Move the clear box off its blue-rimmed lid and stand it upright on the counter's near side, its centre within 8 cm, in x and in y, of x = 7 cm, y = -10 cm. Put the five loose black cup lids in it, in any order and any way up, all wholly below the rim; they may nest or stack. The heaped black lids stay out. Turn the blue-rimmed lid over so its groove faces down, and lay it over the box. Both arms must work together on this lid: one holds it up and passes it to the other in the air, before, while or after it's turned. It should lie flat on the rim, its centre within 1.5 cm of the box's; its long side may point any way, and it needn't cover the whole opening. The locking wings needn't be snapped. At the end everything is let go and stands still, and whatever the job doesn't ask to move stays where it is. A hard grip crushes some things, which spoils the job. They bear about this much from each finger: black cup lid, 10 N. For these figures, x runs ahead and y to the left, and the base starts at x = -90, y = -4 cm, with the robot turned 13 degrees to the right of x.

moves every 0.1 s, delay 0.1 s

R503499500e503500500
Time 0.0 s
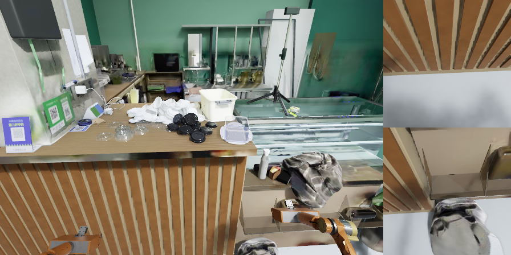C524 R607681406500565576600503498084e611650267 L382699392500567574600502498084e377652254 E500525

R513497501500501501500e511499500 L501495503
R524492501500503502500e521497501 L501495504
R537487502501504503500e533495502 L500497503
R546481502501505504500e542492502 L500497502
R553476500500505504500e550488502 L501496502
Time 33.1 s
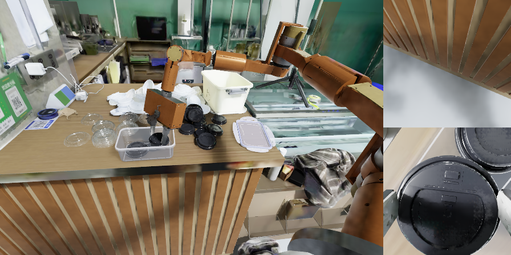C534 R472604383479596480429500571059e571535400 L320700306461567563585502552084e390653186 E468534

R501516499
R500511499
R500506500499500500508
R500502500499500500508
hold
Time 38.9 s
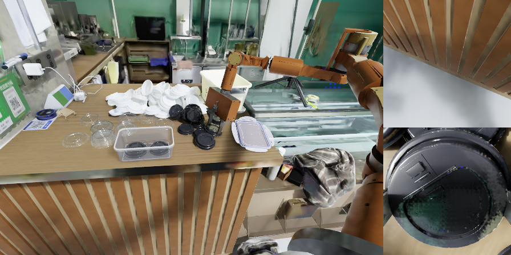C534 R528610416484598489454502589067e617536394 L320700306461567563585502552084e390653186 E468534

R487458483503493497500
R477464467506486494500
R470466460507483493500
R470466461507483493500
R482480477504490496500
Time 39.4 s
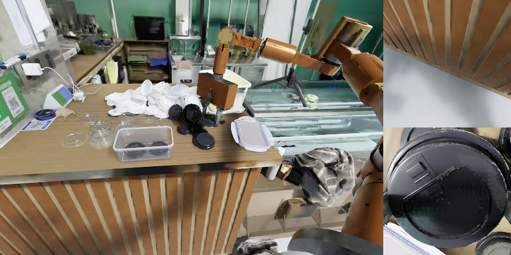C534 R519591403494600495439501579067e607531397 L320700305461567563585502552084e390653186 E468534

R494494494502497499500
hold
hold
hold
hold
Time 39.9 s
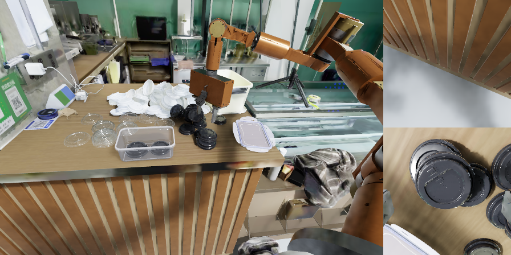C534 R516587399497600497434500575067e601529397 L320700306461567563585502552084e390653186 E468534

R504507502499506501514
R507513503498510502510
R508513503498510502500
R505507501499505502500
R504506501500504501500
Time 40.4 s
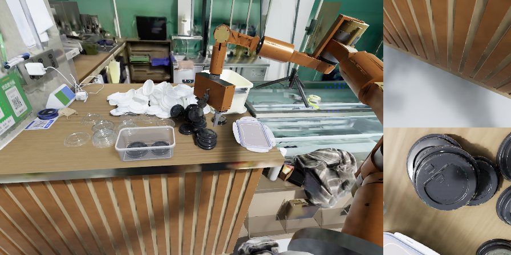C534 R518591400494600496443500582078e605530397 L320700306461567563585502552084e390653186 E468534

R504507502500505501500
R504507502499505501500
R503505501499504501500
R503505501500504501500
R503505501500504501500
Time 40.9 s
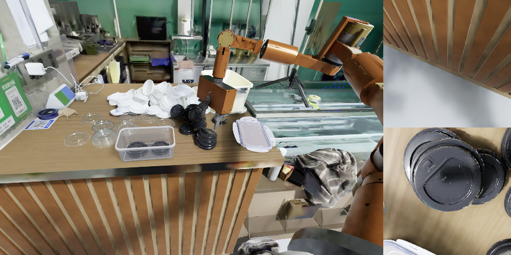C534 R520594401491600496450499587078e609531396 L320700306461567563585502552084e390653186 E468534

R503505501499503501500
R502504501499503501500
R501502500
hold
hold
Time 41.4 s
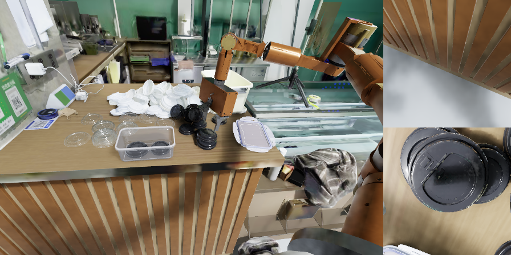C534 R521596401490599496454499589078e611531396 L320700306461567563585502552084e390653186 E468534

hold
R499515499502500499500
R498529498503500498500
R498526498
R498518499
R499511500
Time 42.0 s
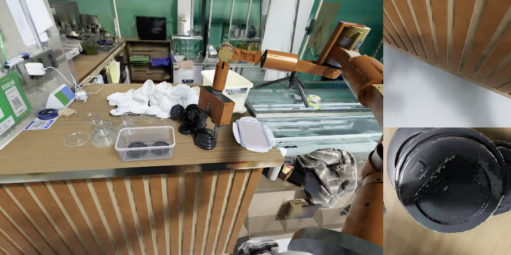C534 R520605401491600498455498589078e610533396 L320700306461567563585502552084e390653186 E468534

R500506500
R500503500500500500495
R500501500500500500495
R500500500500500500495
R500500500500500500495
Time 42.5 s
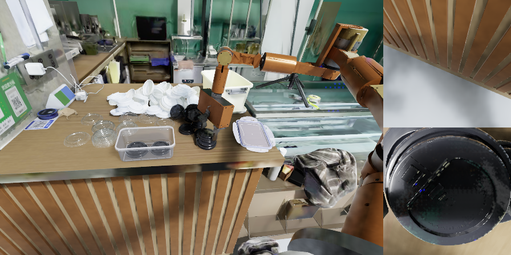C534 R520607401491600498455498589074e610534396 L320700306461567563585502552084e390653186 E468534

R500500500500500500495
R500500500500500500495
R500500500500500500495
R500500500500500500495
R500500500500500500495
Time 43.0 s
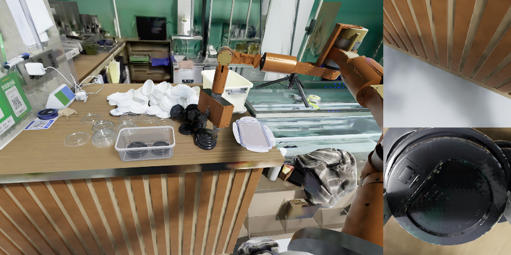C534 R520607401491600498455498589067e610534396 L320700306461567563585502552084e390653186 E468534

hold
hold
hold
R496481499500500500509
R492461499
R474458492501491499500
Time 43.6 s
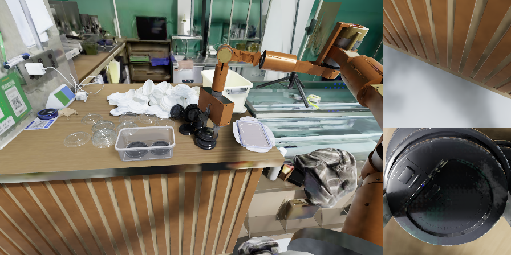C534 R520602400492600498455498589066e608533397 L320700306461567563585502552084e390653186 E468534

R460464486502484496500
R472481489502489497500
R490494496501497500500
hold
hold
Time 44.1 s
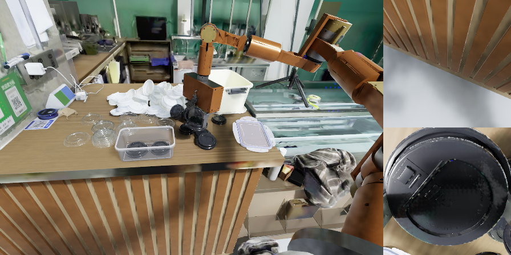C534 R508590396495600499442498581066e594530399 L320700306461567563585502552084e390653186 E468534

hold
hold
R492501497499498500500e491498500
R470502488498495499500e469492501
R445503478498492498500e442484498
R431502472499490498500e426475491
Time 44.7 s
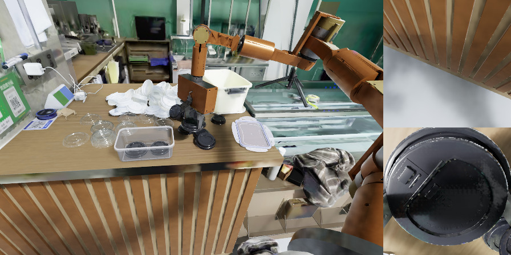C534 R501591394497600497439500579066e587527398 L320700306461567563586502552084e390653186 E468534

R431499473502490498500e425470483
R443497478504492498500e436471479
R463497486504495498500e458480483
R485499494502498499500e482492492
R497500499
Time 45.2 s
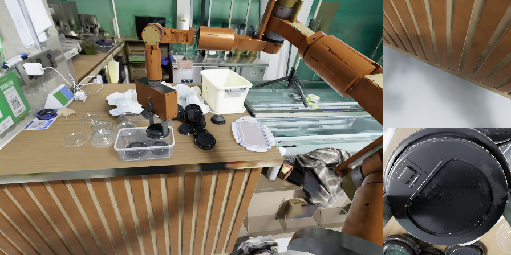C534 R473591383500600500429500570066e557516392 L320700305461567563585502552084e390653186 E468534

hold
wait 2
R500514500
R500529500
R501536500
R501535500
